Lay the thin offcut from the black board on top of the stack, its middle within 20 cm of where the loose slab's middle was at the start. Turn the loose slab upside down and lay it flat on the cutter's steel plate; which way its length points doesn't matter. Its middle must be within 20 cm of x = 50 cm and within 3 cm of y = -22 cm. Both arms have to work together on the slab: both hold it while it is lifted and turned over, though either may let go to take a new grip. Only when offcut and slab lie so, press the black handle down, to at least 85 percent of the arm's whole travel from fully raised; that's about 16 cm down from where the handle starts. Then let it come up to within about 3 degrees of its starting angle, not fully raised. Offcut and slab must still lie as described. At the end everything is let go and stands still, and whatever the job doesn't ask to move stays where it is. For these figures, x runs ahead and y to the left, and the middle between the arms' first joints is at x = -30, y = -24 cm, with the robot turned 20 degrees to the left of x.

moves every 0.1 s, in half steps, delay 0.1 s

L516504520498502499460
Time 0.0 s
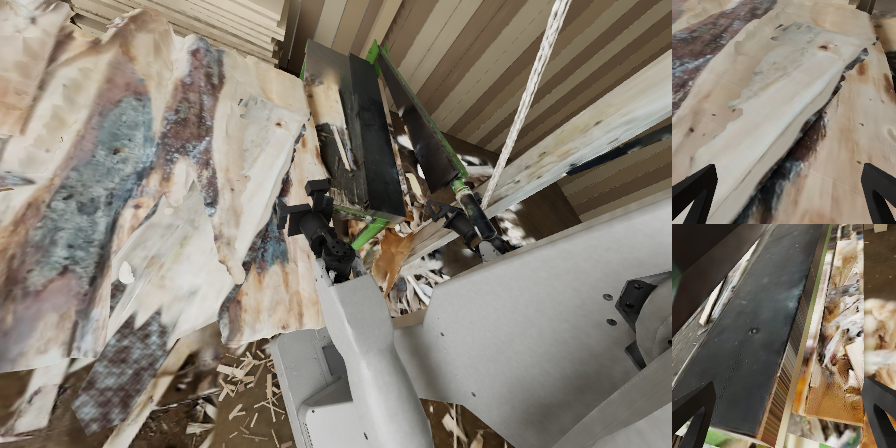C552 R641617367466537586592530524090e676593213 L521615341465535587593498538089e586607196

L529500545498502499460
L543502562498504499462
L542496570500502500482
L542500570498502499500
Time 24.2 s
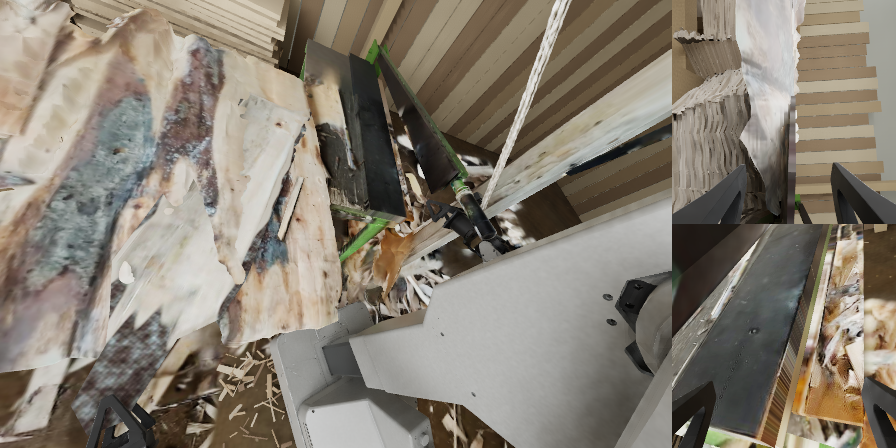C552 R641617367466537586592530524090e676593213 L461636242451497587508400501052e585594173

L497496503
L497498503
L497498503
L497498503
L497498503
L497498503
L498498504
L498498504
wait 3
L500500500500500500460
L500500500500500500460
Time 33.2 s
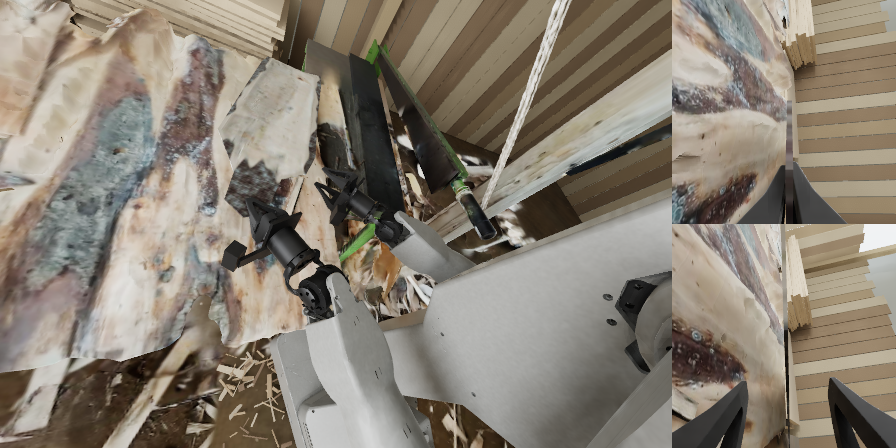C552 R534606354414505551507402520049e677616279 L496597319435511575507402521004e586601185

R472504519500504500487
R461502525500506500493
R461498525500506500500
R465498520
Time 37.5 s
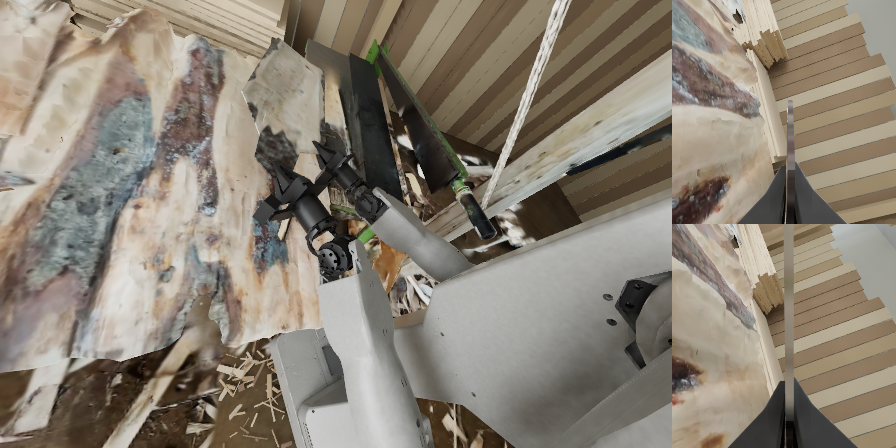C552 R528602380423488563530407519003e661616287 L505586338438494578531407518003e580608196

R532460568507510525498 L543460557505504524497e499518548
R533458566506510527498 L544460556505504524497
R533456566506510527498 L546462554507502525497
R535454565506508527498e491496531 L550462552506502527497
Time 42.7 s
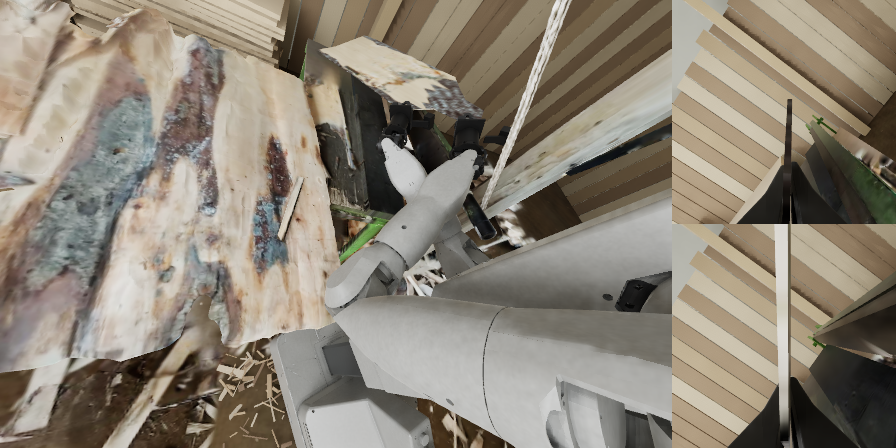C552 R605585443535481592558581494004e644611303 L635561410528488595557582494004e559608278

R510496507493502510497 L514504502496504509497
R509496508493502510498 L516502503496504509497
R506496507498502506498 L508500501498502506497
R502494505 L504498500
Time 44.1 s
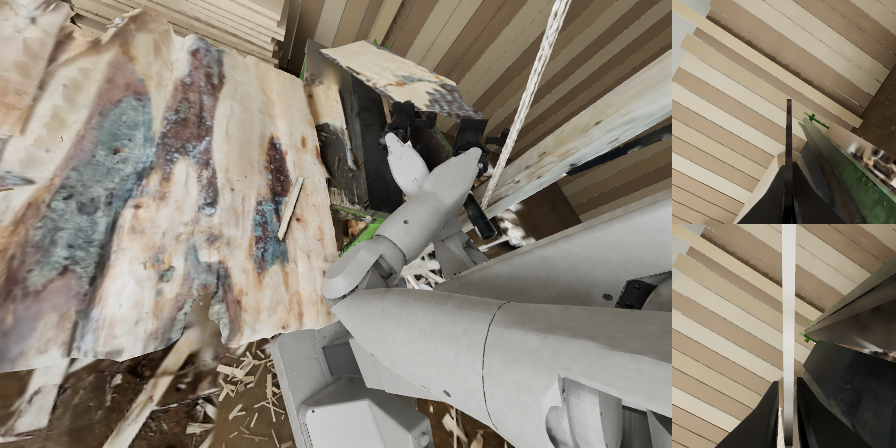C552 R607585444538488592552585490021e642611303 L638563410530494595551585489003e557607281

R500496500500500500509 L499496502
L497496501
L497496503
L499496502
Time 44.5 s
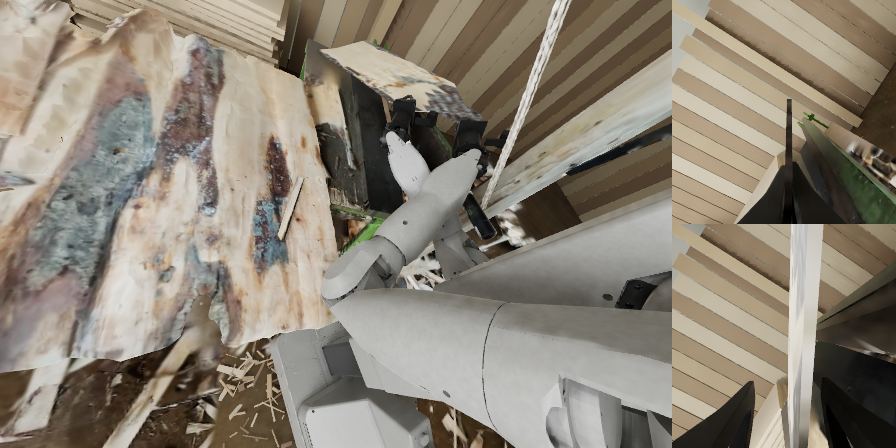C552 R607585445538488592552585490040e642611303 L638564410531494595550586489003e557607280

L499496502
L497496501
R493504482 L499490502500502500497
R484508465 L498482504
R477518447500494500500 L497482503500504500497
R465534433496486498500 L496482500502506501497
R470540428496486498500 L496486498504508502497
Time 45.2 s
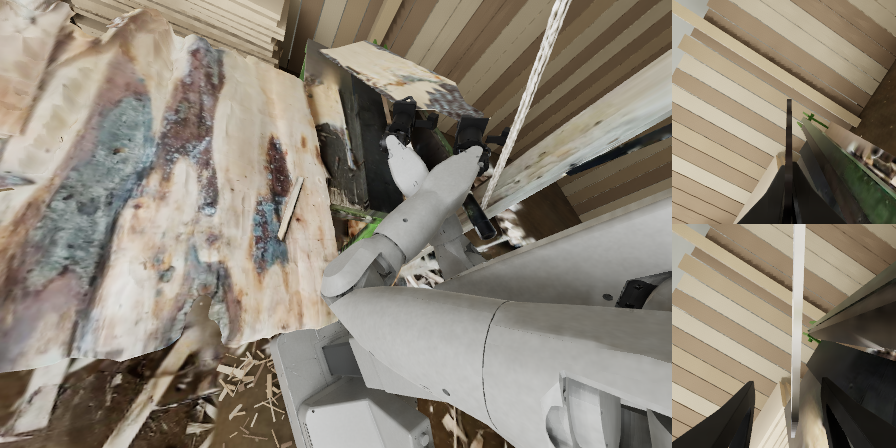C552 R605585439536487593553585492040e643612299 L637562410531495595550586488003e556606281

R485528453496492498500 L501488498504506502497
R487528453496490498500 L499488497504506502497
R481530446497484497500 L496486494504506502497
R480530435500480496500 L492486492504508502497
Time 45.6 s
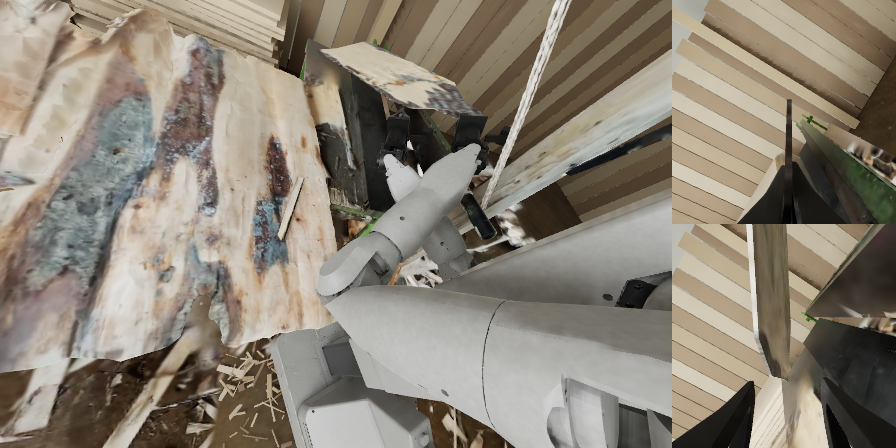C552 R599590427526488596554584496040e648614287 L636562410534495594549586487003e553606282

R489534450497488497500 L495488496504506502497
R494538452495488496500 L492492494506506502497
R489536445495482496500e561508465 L487494490506508502497
R491534435496478494500e575508462 L483496489507510505497
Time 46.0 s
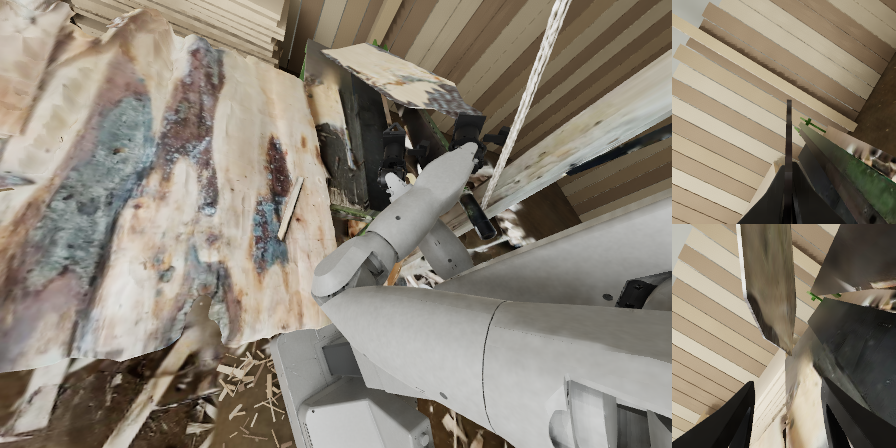C552 R597596417517490598556583498040e655616280 L635562409537495593548587485003e550605281

R498530454498486495500 L488492493506506502497
R502536453496486494500 L484496491507506503497
R497538445494482493500 L477500488507506503497
R496536433497478492500 L472502484509508504497
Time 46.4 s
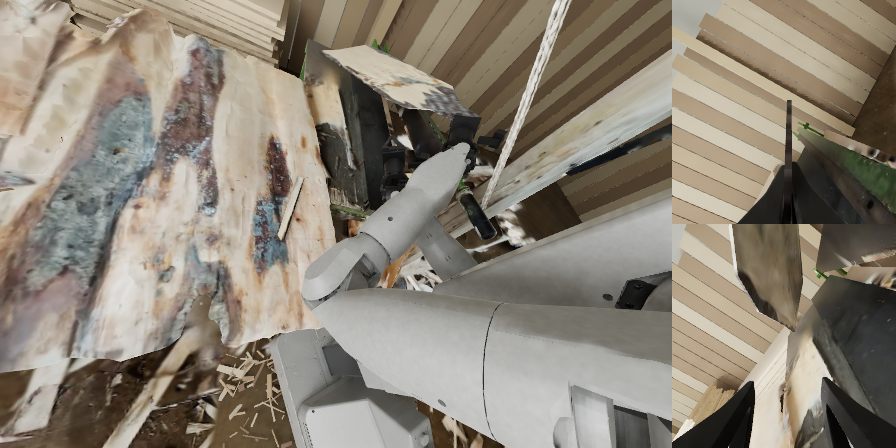C552 R595602408504492600559581504040e666616274 L632563407541495591545588484003e545605279

R502530453496486494500 L479500489507506503497
R506538450494486493500 L475504487507504503497
R506536444494482493500 L469506485507504503497
R507534433495478491500 L464512478507506505497
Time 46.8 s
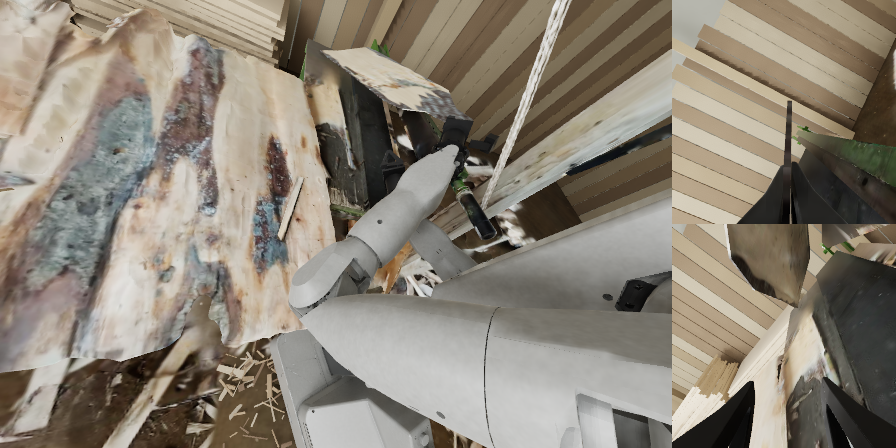C552 R595608397492495600561579508040e677616267 L628566405545494589543589484004e539605276

R511532453495486491500e546490463 L474506485507506503497
R514534452495486491500e547486461 L472508484507506503497
R512536442494484493500 L466514483507504503497
R519536434495480491500 L460520477507506505497
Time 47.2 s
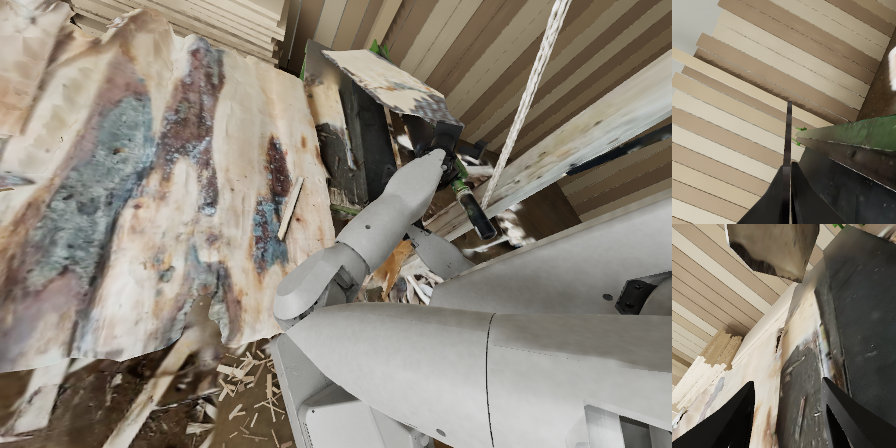C552 R596614387480499598564576514040e688613261 L623570401548494587539590484004e533604271

R520530454497486492500 L472512479507506503497
R525532452496488490500 L469514480507506503497
R523530445496486490500 L464520478507504503497
R527532436497482488500 L460526472507506505497
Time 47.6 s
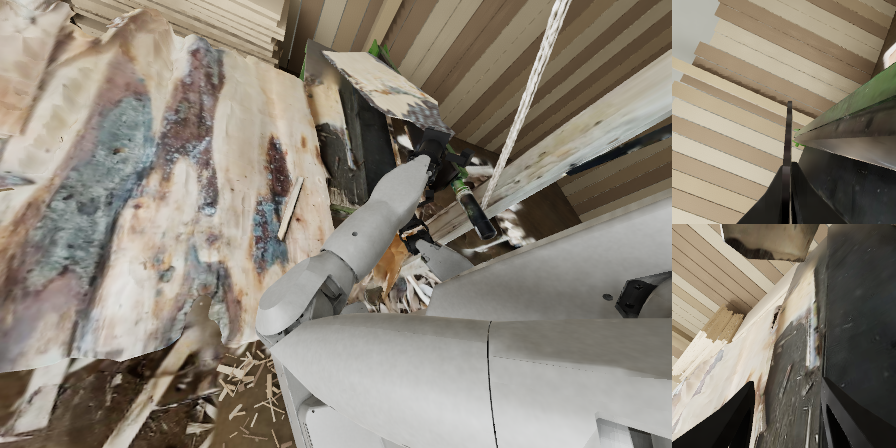C552 R600619377471503596567572518040e700610256 L617575397552494585536592484004e526603265

R526530454496488490500 L472516479507506503497
R530532454494490489500e549472471 L470518479507506503497
R534528449496488490500e553468468 L466524477507504503497
R539526438497486488500 L461532470508506506497
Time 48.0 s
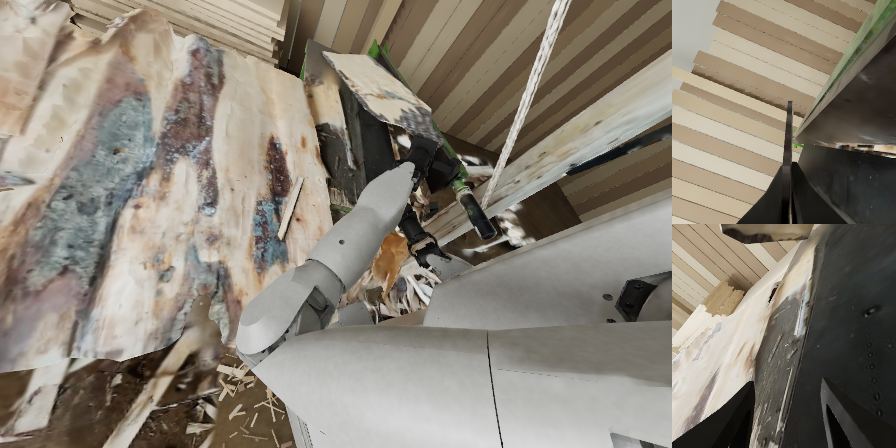C552 R604624368462508592570568523040e711604252 L611581393555494583533593485004e520602259

R536528457497492488500 L471524477507504505497
R539526460497492488500 L472524479507504505497
R545522456497492488500 L471530477507504505497
R555522452497490486500 L465538470508504506497
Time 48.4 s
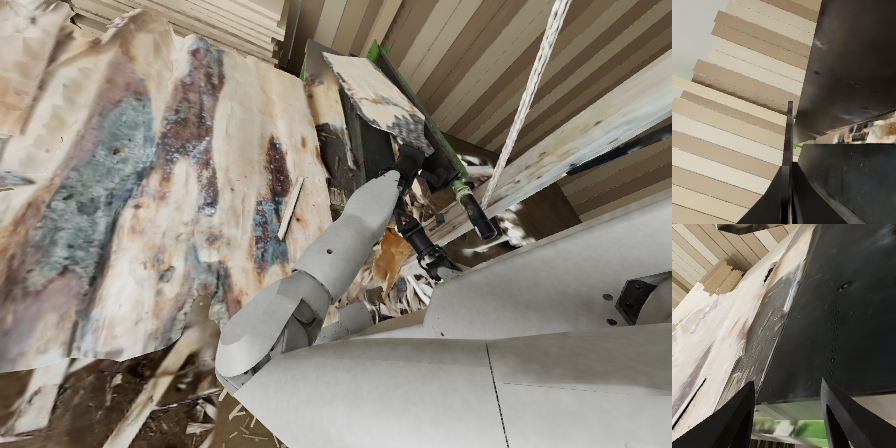C552 R611629359457513589573564526040e721598248 L606587388558494581530594486004e515600253

R542522462498494488500 L475526476507504505496
R542520462498496488500 L477526477507504505496
R552516464499498487500 L474530478507502505496
R563516459498496484500 L474540469507504505496e488494462
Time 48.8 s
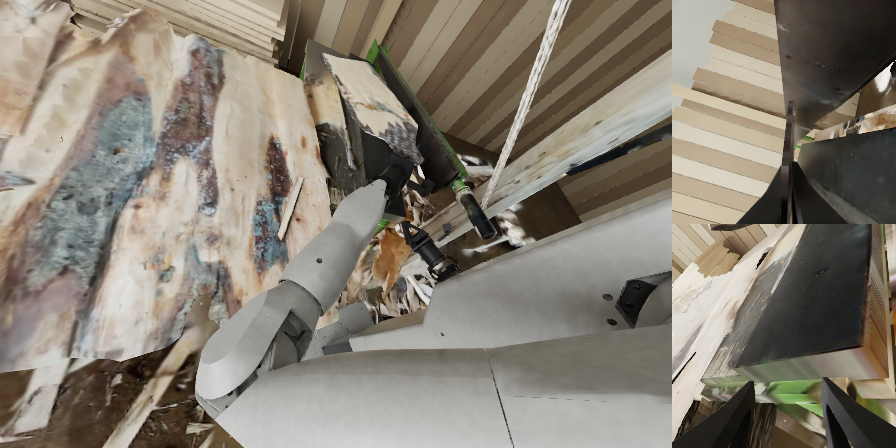C552 R621632351454518587577557529040e732589245 L601595383561494579526596488004e510598247

R550516469498498488500 L482526477507504503496e493498471
R549514471498502488500 L482524477507504503496
R559510473501504487500 L482530477505502504496
R571508471502504486500e558446512 L481534472507502505496
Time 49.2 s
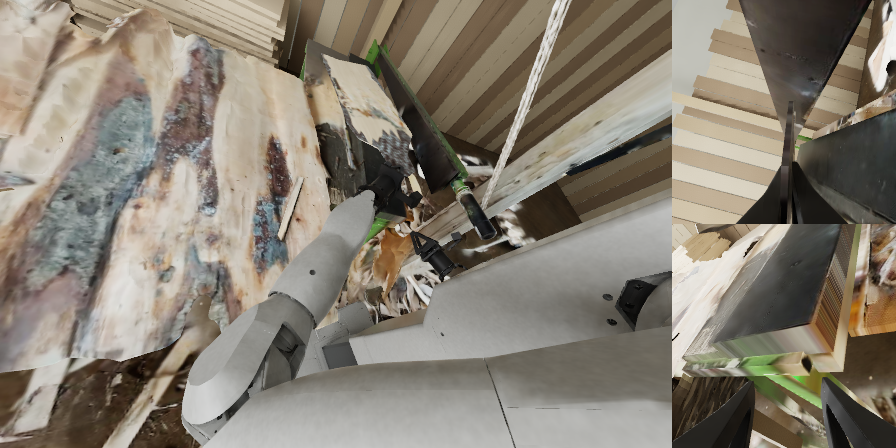C552 R630635346455522587581551529040e739582244 L598601378563494577522597489004e508597242

R554512475498502488500e554456527 L488524477506502502496
R553508483501504487500 L490524478506502502496
R563504490504512486500 L490526478507502505496
R575502486504516484500e534458506 L492534473507502505496
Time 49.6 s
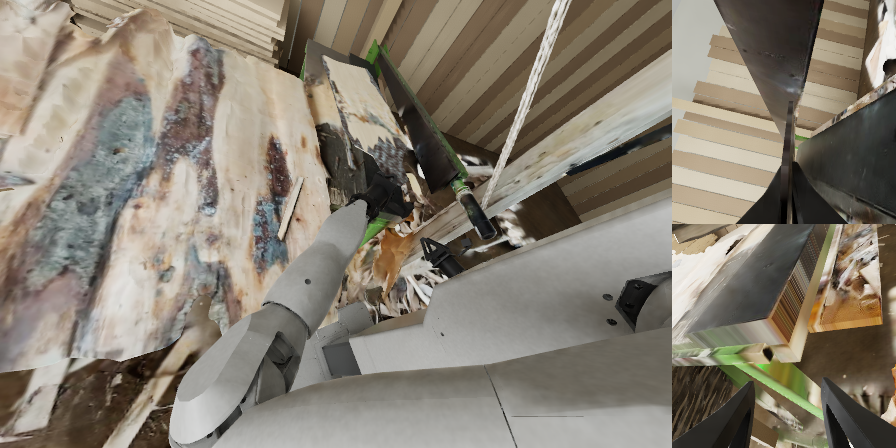C552 R643635343462524589587542526040e749573247 L595608373565495576518598491004e507596238

R553506483500510489500e537466526 L493520480506502502496
R549498497503512488500 L496522479506502502496
R563490511508522486500 L500530474507500505496
R554490510507522490500e501492487 L503530473507500505496
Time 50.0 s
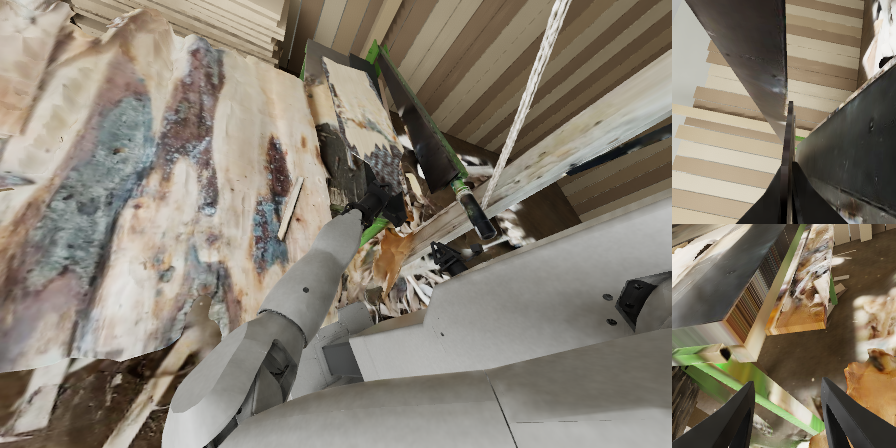C552 R654636342472526593592534518040e753569247 L595614369565495575515599493004e506595235

R540498504504518491500e496498490 L507528473507500503496
R532496511504518491500 L513532471507500505496
R523496512504512495500 L518538468508498508496
R506500501 L523536471506500507496
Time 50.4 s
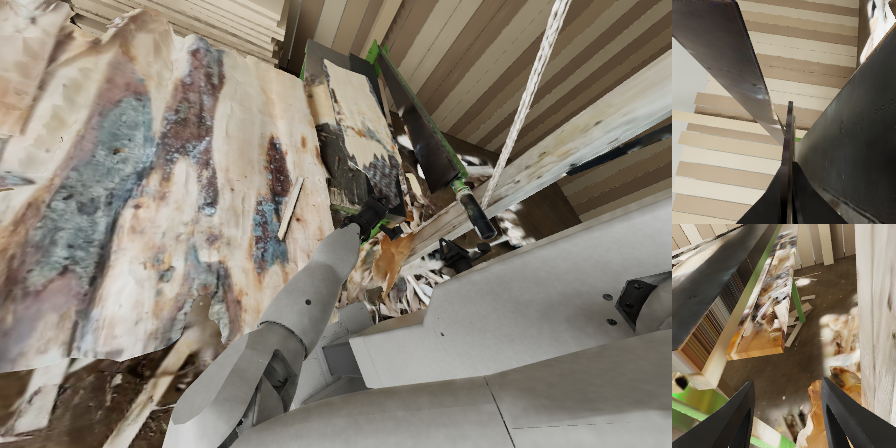C552 R662634345487523596596527506040e751569245 L597621363566496575511599496004e507596232

Re492502488 L519520482
Re492502488 L519514486504500502496e520512489
L520512489506498502496e520514489
L521514487506498502496
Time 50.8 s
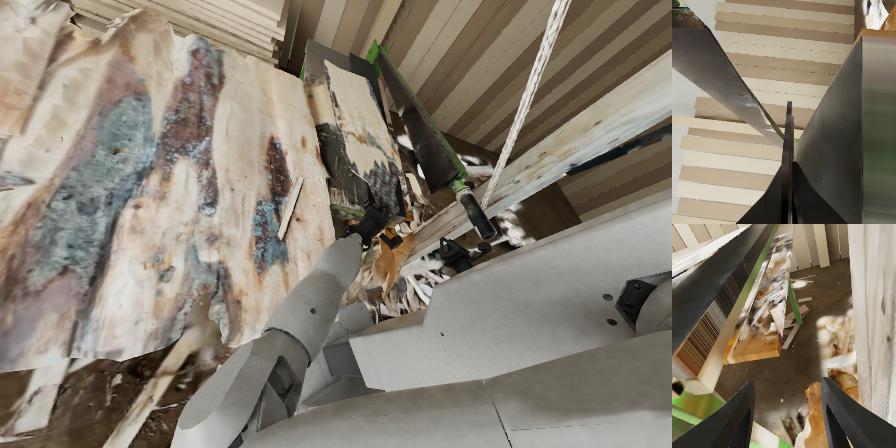C552 R662634345488523597596528506040e750569243 L599626360566497575508600498004e509597230

L519506491
L517504492504500502496
L513504495
L514504493
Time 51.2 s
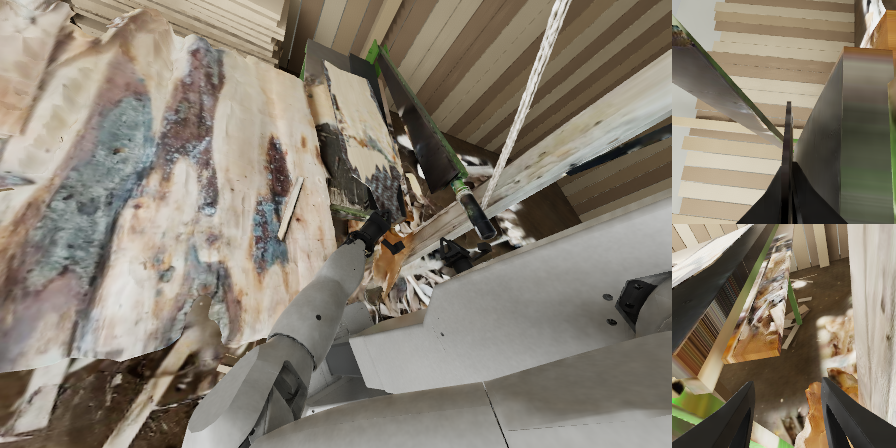C552 R662634345488523597596528506040e750569242 L603629357565496576507600498004e511598228

L517506492504500502496
L517506492
L516504494504500502496
L510500496
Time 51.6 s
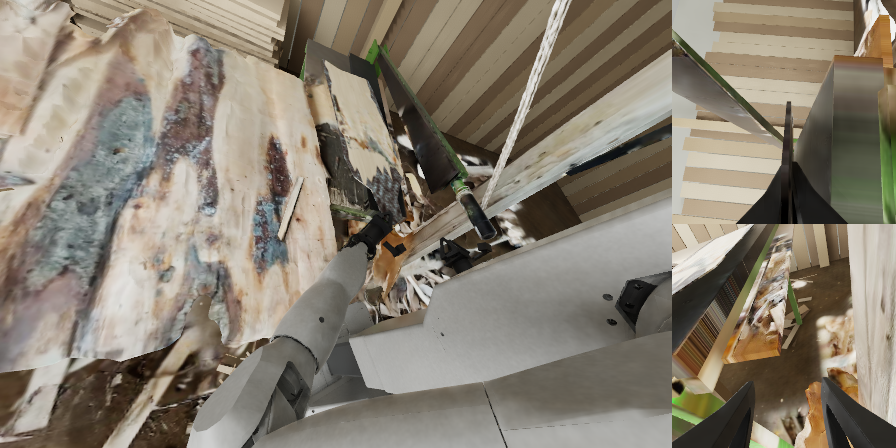C552 R662634345488523597596528506040e750569242 L605630356564497576506600499004e512599228

L505498498
hold
hold
L503498499
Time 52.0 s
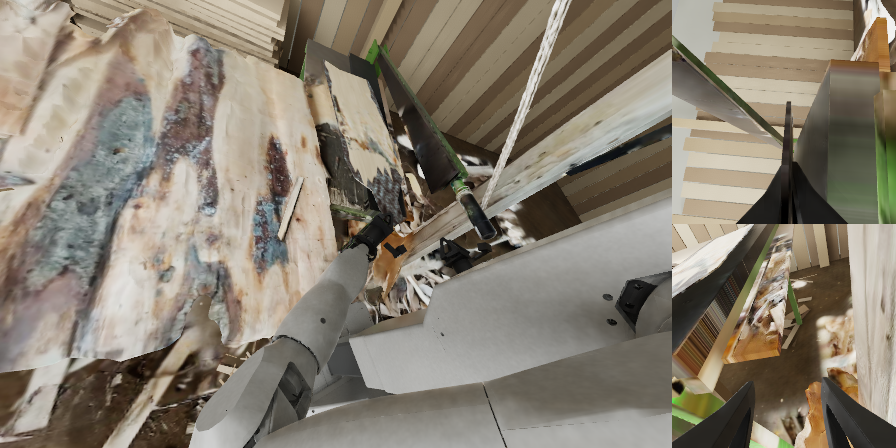C552 R662634345488523597596527506040e750569242 L605631356564497577506600499004e513599228

L503496499
L503496499
L502496501
L502496501
L502496501
L502496501
L503496499
L502496501
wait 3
L512500498501500503496
L521504496503500503496
L534508493502500505496
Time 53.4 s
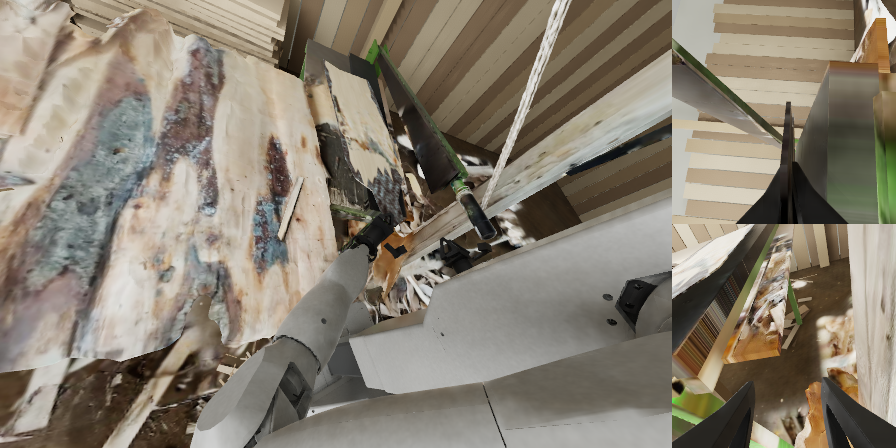C552 R662634345488523597596527506040e750569242 L606631356564497577505600501004e514600228

L541510491502500505496
L543510490
L543510492503502503496
L540514493502500505496
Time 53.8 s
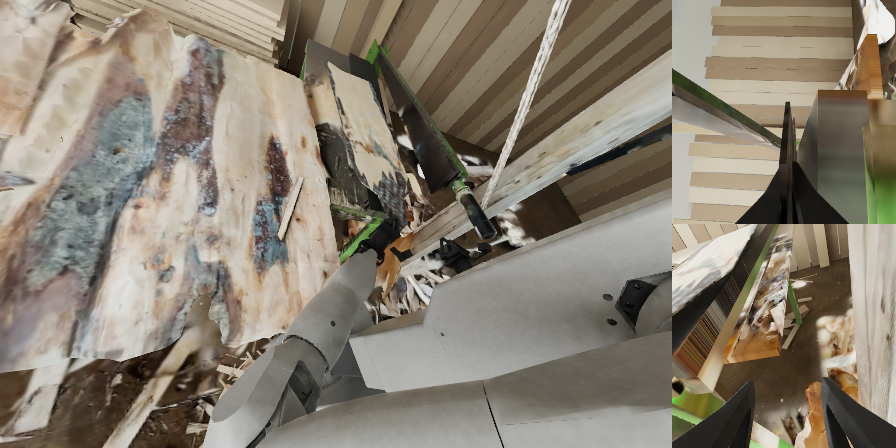C552 R662634345488523597596527506040e750569242 L614633354564497577501600503005e518602229

L535514493
L525508493
L520510493
L515514495499500502496
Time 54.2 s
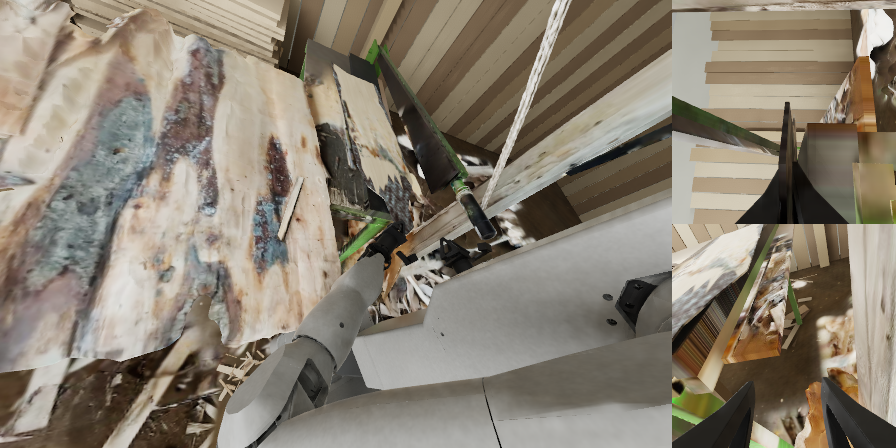C552 R662634345488523597596527506040e750569242 L619635353564497577500600503005e521604229

L516514494
L513510495
L511512494495500502496
L511516494491500501496
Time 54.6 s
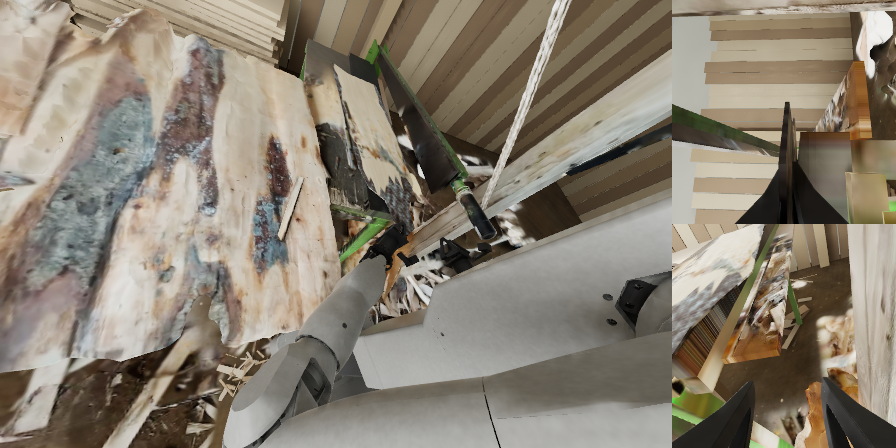C552 R662634345488523597596527506040e750569242 L621636353564498577499600504005e522605229

L509514493491500501496
L507514494490500498496
L504514495489500500496
L502512494492500499496
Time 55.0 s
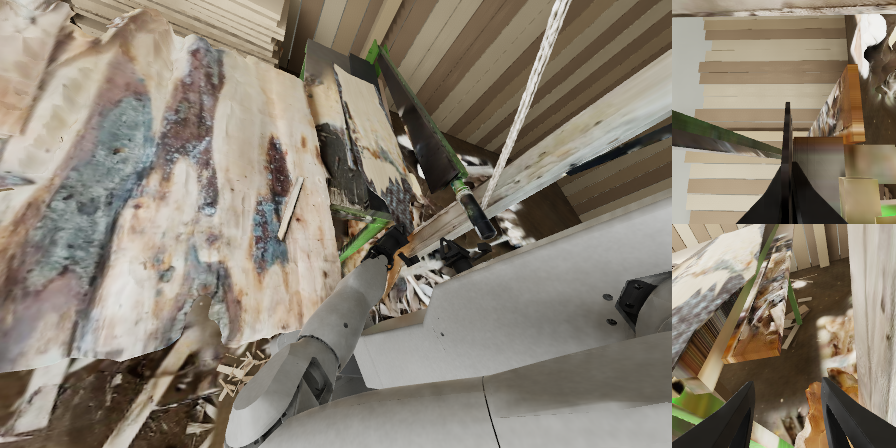C552 R662634345488523597596527506040e750569242 L622637353564500577498600501004e523605230

L502510496
L502510496
L502510496
L502510496
L500510496
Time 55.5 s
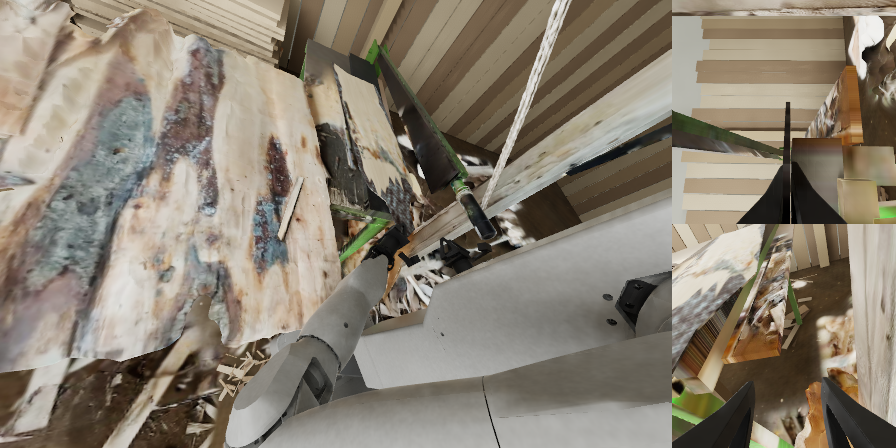C552 R662634345488523597596527506040e750569242 L622637353564501577499600500004e523605230

L499508497
L499508497
L498506499
L498506499
L498506499
L499506497
L499506497
L498506499
L498506499
L498506499
L498506499
L498504499
L498504499
L500504500
L500504500
L498504499
L501504498
L500504500
L498506499
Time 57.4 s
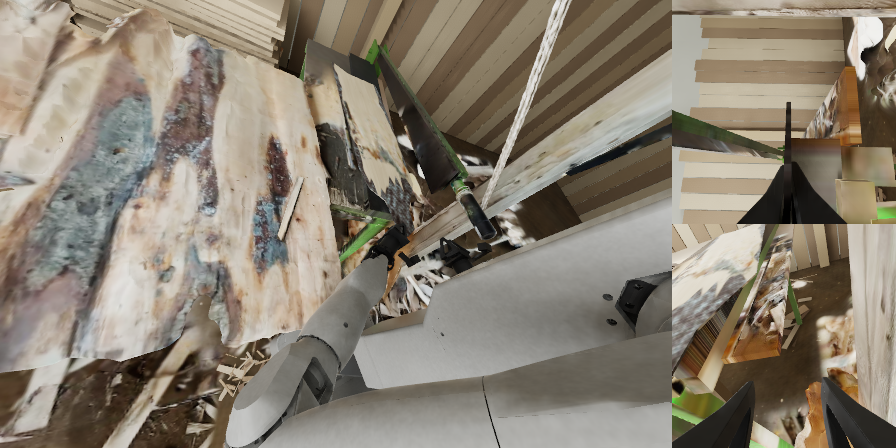C552 R662634345488523597596527506040e750569242 L622637353564501577499600499003e523605230

L498504499499500502533
L501504498499500502533
L499506497499500502526
L498504499497500501507
L498504499
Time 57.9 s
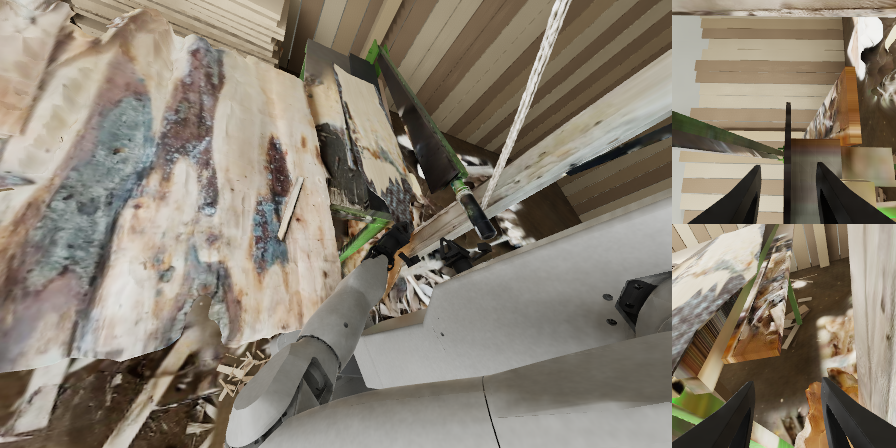C552 R662634345488523597596527506040e750569242 L622637353564501577499600499034e523605230

hold
L498504499
L497504481
L498502464
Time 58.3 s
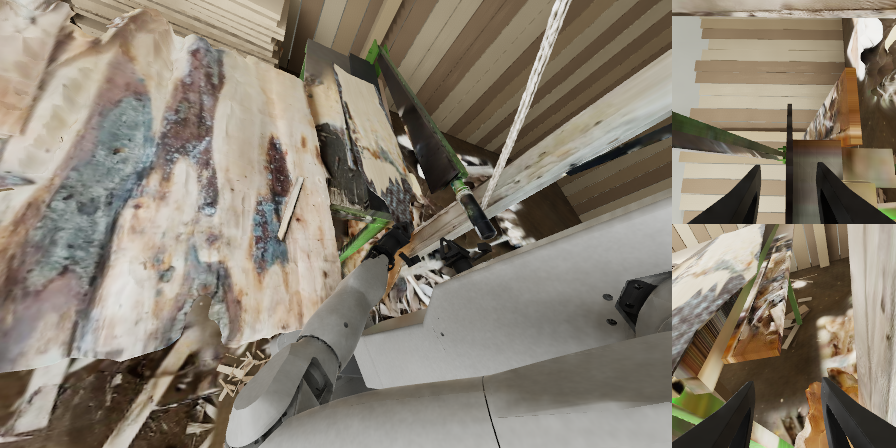C552 R662634345488523597596527506040e750569242 L623637353564501577499600499034e522605229

L495500439
L490506422496502500500
L488502417
L477476440488504488500
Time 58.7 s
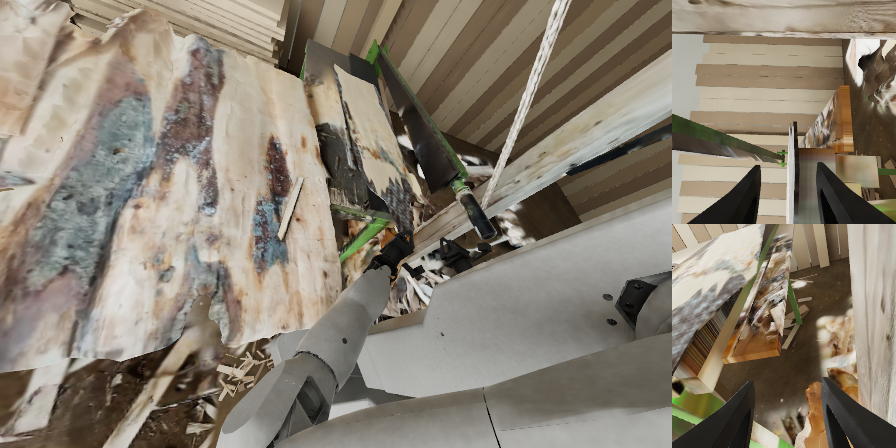C552 R662634345488523597596527506040e750569242 L623636342565502576500600498034e519602223

L472452460477508477500
L466438479472512473500
L463436491475512476500
L465436496475512476500
